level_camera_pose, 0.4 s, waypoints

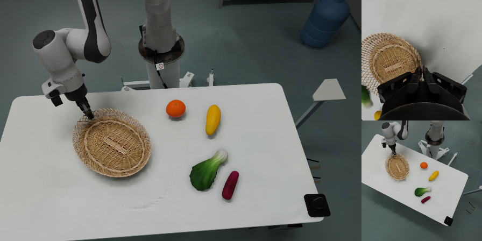R -349 811 462, 11 97 -21, -54 23 81, 6. Camera 887, 1 88 47, 100 -1 0
R413703366511597479446523581006

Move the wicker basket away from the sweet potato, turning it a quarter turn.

R411708360518596481435526571000
